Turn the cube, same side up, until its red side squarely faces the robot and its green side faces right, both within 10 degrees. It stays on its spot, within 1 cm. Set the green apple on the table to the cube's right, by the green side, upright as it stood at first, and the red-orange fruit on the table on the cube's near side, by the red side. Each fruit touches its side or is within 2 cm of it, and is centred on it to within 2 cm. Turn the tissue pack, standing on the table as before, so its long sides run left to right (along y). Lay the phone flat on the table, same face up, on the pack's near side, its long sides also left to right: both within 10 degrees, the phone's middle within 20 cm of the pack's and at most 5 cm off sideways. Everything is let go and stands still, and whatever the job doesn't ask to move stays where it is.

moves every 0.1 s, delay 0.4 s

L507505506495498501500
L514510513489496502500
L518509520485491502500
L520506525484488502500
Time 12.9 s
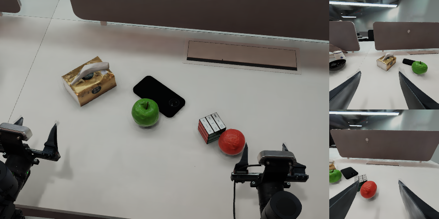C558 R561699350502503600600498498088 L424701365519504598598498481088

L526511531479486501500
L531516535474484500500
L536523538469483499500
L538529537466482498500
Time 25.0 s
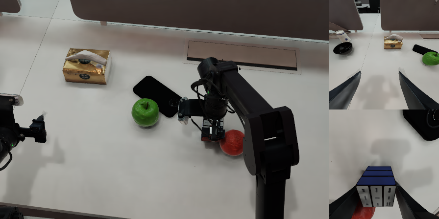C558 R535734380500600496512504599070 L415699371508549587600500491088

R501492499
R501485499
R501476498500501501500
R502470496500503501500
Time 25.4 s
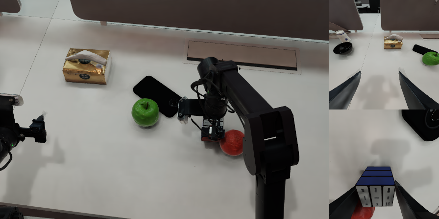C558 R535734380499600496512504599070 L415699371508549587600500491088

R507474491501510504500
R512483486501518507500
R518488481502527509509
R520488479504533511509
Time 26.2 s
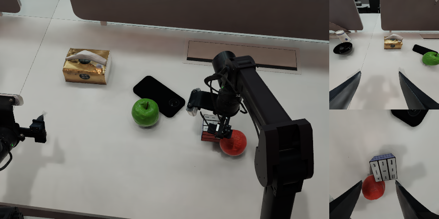C558 R541722373491600500540504591078 L415699371508549587600500491088

R508493493505519506500
R505495495504514505500
R502497499503507503500
R499498501502503502500
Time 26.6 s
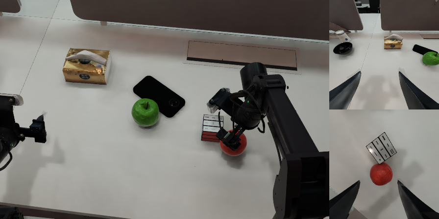C558 R549717366483598514574503568085 L415699371508549587600500491088

R499499502
hold
hold
R499499501
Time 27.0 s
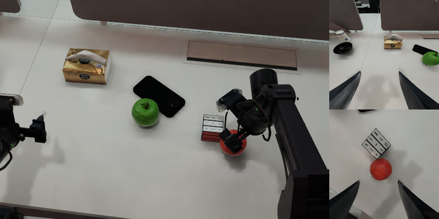C558 R550716365482597518579503561085 L415699371508549587600500491088

R499499501
hold
hold
hold
R500508501
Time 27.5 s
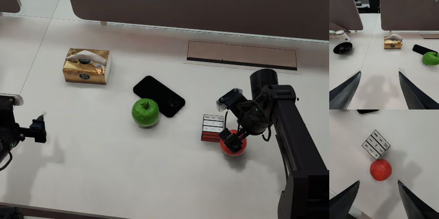C558 R550716365482597518579503561085 L415699371508549587600500491088

R501516502
R500523504
R498527506
R497529507
R496529507
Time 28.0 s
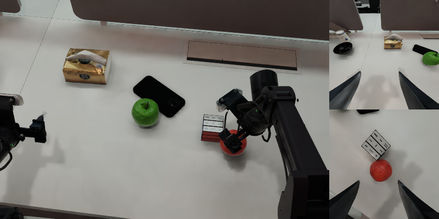C558 R550718365481596519579503561085 L415699371508549587600500491088

R496523507
R497517506
R499509504
R500505501
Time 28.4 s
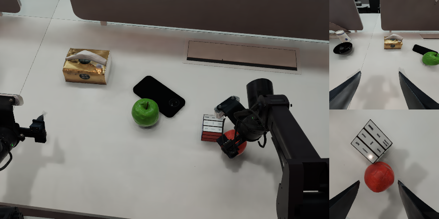C558 R549729367481596518579504561085 L415699371508549587600500491088

R500502500
R501502500
hold
hold
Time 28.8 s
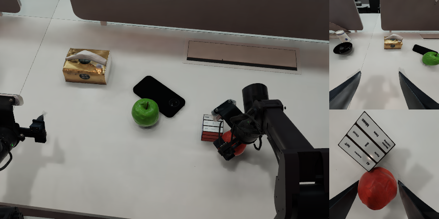C558 R549733368481596519579504561085 L415699371508549587600500491088

hold
hold
hold
R500500500500500500460
R500500500500500500460
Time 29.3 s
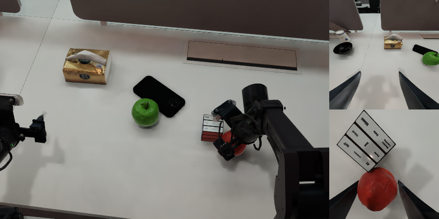C558 R549733368481596519579504561085 L415699371508549587600500491088

R500500500500500500460
R500500500500500500460
R500500500500500500460
R500500500500500500460
R502492499
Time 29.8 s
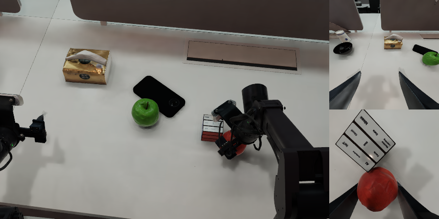C558 R549733368481596519579504561072 L415699371508549587600500491088

R504485497
R501477495500502500490
R497473493500504500490
R484469492499509500490
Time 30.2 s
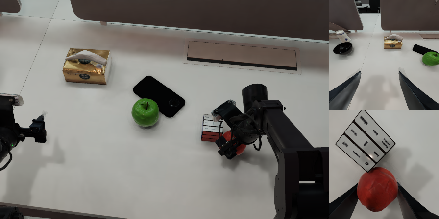C558 R549733368481596518579504561072 L415699371508549587600500491088

R473468491499515501490
R465480490499519501490
R465493489499522501490
R474509492499519500490
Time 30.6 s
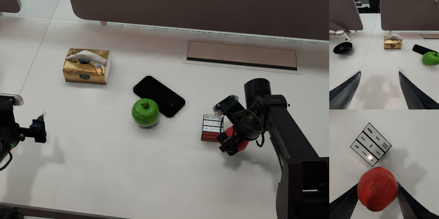C558 R547724367483596520582503557072 L415699371508549587600500491088

R483517495500515500490
R493523499501509500490
R498525502501504500490
R501522503
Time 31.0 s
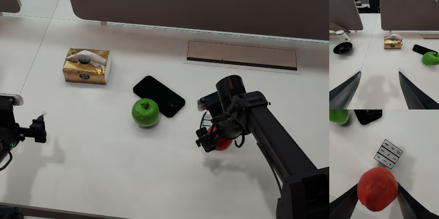C558 R533721363486597522592504538072 L415699371508549587600500491088

R500520503
R500515502
R501511502
R501505502
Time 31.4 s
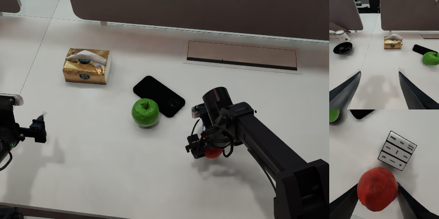C558 R532729363488597522594504533072 L415699371508549587600500491088

R501502501
hold
hold
hold
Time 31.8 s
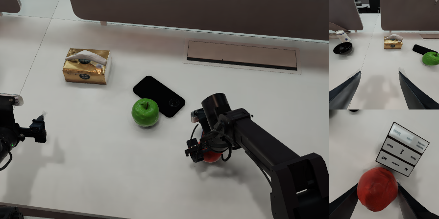C558 R532733363488597523594504533072 L415699371508549587600500491088

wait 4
R500500500500501500514
R500500500500500500511
R500500500500500500509
hold
hold
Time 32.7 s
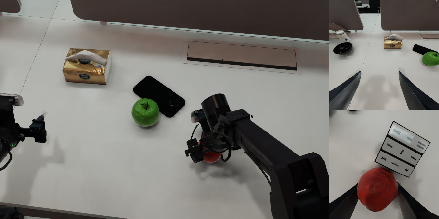C558 R532733364488596523594504533073 L415699371508549587600500491088

hold
R501492498
R501485497
R500475496
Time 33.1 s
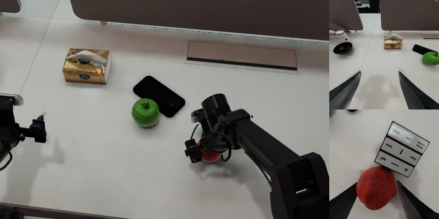C558 R532733363488596523595504532081 L415699371508549587600500491088

R499471496
R487473504499497500500
R475478512499496500500
R461481521499494500500
R455480526499493500500
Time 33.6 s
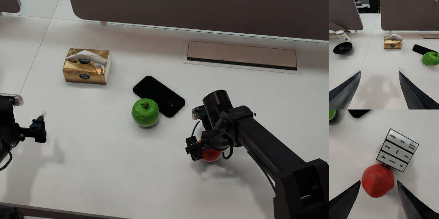C558 R532726363488596524594504533081 L415699371508549587600500491088

R451482529499492500506
R450486530499492499506
R451494529498492499500
R452499528498492499500
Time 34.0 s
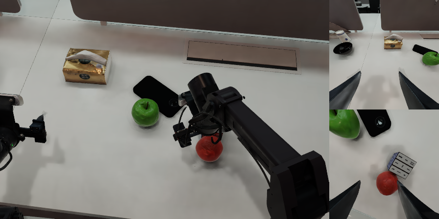C558 R519717372485596524591504540081 L415699371508549587600500491088

R460502523498493499500
R466502518499493499500
R477501511499495499500
R484501507499496499500
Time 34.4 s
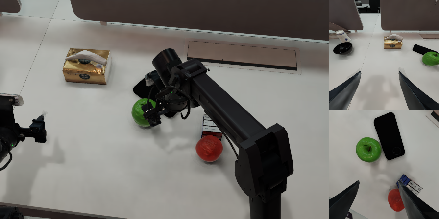C558 R497714386483596522586504550087 L415699371508549587600500491088

R493500502
R497500499
R499500498
R499500498
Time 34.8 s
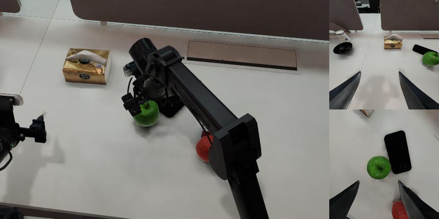C558 R489714392482596521584504555087 L415699371508549587600500491088

R499500498
hold
hold
hold
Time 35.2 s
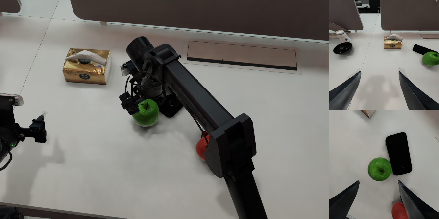C558 R489715392482596520583504555087 L415699371508549587600500491088

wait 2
R499508502
R497515504
R496524506
R495528507
R495529508
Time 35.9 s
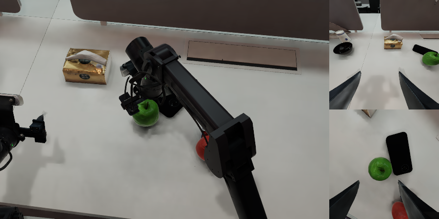C558 R488716392483597520583504556087 L415699371508549587600500491088

R495528508
R496522507
R497517506
R498508504
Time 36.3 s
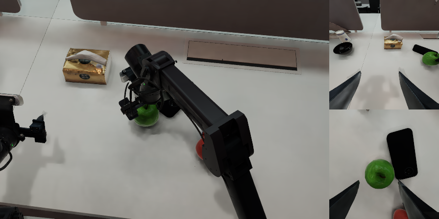C558 R487725393483597519583504556087 L415699371508549587600500491088

R499503503
hold
hold
R500500501500500501460
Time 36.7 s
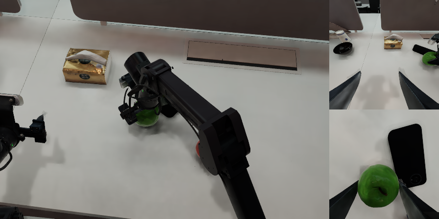C558 R486732395483597519583504556087 L415699371508549587600500491088

R500500501500500501460
R500500501500501500460
R500500501500501500460
R500500500500500500460
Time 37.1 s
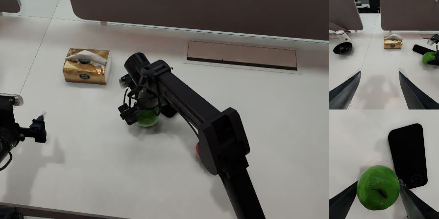C558 R486732395483597519583504556080 L415699371508549587600500491088

R500500500500500500460
R499492498
R497484496
R502478493500499500490
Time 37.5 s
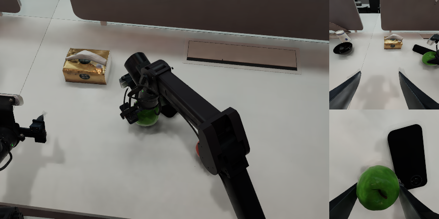C558 R486732395483597520583504556078 L415699371508549587600500491088

R508477492500498500490
R528476491500494500490
R544476489500491500490
R558475490501489500490
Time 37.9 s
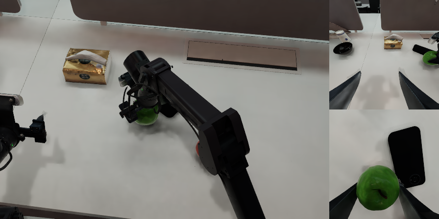C558 R486728394483597519583504556078 L415699371508549587600500491088

R561474490502487500490
R562477488501487501490
R563481487500487501490
R564487485500488500490
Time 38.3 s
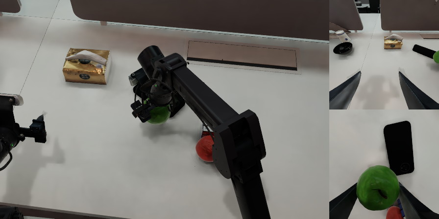C558 R501721390482597517578504562078 L415699371508549587600500491088

R565491484500489500490
R561494485500490500490
R557497485500491501490
R544505488500492501490
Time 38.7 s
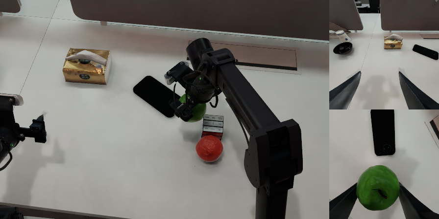C558 R526713386479597516570503572078 L415699371508549587600500491088

R531512490500494501490
R516519494500495501490
R507522497501497502490
R501524500501498502490
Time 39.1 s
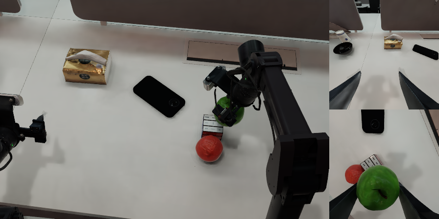C558 R549713381479597514564503577078 L415699371508549587600500491088

R499525501
R498525502
R498524501
R498518501
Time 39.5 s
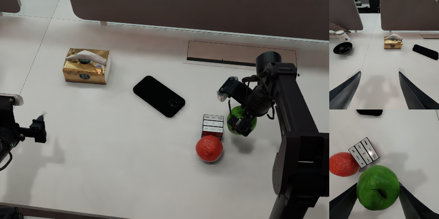C558 R554722378478597512561504579078 L415699371508549587600500491088

R498512501
R498506500
R498503499
R498501499
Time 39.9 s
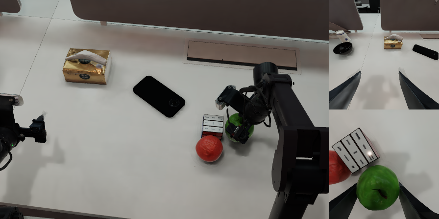C558 R554730378478597512560504580078 L415699371508549587600500491088

R498500499
R498500499
R497500499
R498500499
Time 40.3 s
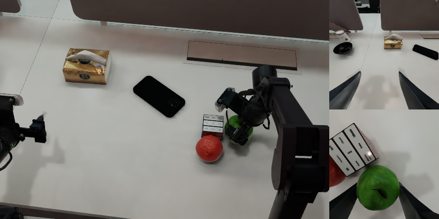C558 R554732379478597513560503580078 L415699371508549587600500491088

hold
hold
hold
R500501499500500500514
R500501499500500500510
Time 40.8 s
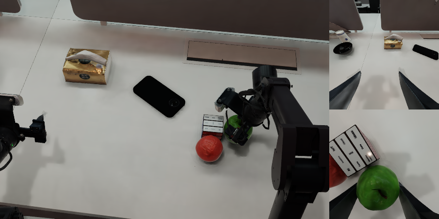C558 R553732379477596513560504580078 L415699371508549587600500491088

R500500500500500500508
hold
hold
hold
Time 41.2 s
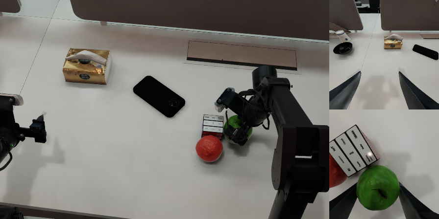C558 R553732378477596513560504580086 L415699371508549587600500491088

hold
R501492499
R503484498
R503475498
R501470498501500501500
R486474505504500504500
R473480512507501506500
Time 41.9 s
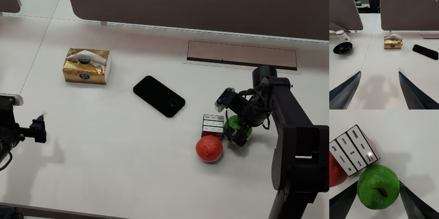C558 R553730378477596512560504580086 L415699371508549587600500491088

R457482523510501510500
R448479531514502512500
R444482535516503513500
R443488536516503513500
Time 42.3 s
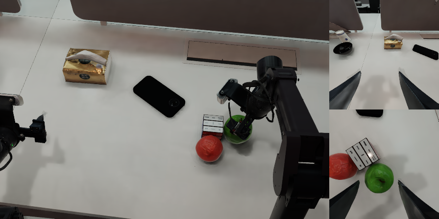C558 R550721380473595517560503580086 L415699371508549587600500491088

R443500536516503514500
R444510536515503514500
R447518534514503513500
R450519534515502512500
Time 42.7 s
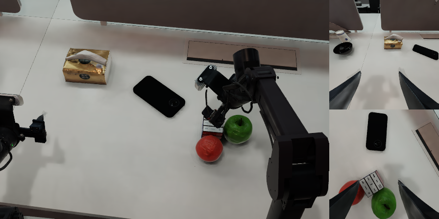C558 R530715391461586533560497580086 L415699371508549587600500491088

R458517530514502510500
R465514526512502508500
R477507521510503506500
R484504515507503505500
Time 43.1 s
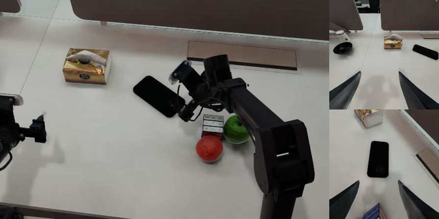C558 R510723403449572546562493578086 L415699371508549587600500491088

R493500510505502503500
R498499506503502501500
R500498504
R500498503
